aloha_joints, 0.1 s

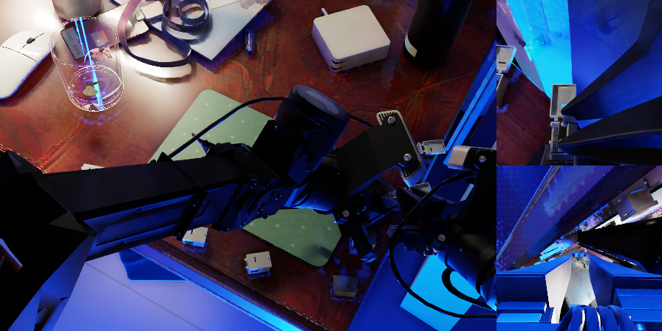R joints 7 94 22 48 -18 20, 374 -196 31, 81 42 -41, -23 87 43, 17. L joints -45 135 95 0 23 21, 382 -173 15, 21 -78 -59, -97 -25 0, 15. Camera 0 1 704, 52 -2 -85, 1 -100 3
[-0.777, 2.356, 1.651, 0.003, 0.406, 0.361, 0.17, 0.129, 1.648, 0.392, 0.837, -0.310, 0.341, 0.19]

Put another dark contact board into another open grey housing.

[-0.777, 2.356, 1.651, 0.003, 0.406, 0.361, 0.06, 0.137, 1.675, 0.404, 0.858, -0.299, 0.342, 0.14]
